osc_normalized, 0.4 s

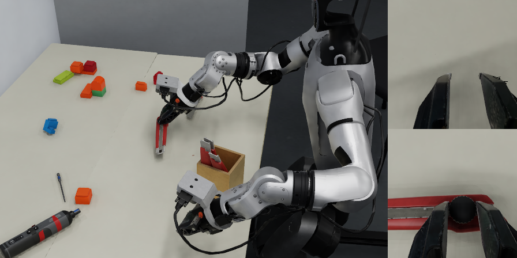R 405 -57 50, 67 11 -74, 20 -98 4, 21. L 259 322 75, 71 -18 -69, -24 -97 1, 24. Camera 87 1010 819, 17 -79 -59, -98 -21 0

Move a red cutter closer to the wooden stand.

[-0.280, -0.057, 0.040, -0.008, -0.004, -0.076, 0.80, 0.000, 0.000, 0.000, 0.000, 0.000, 0.000, 0.41]
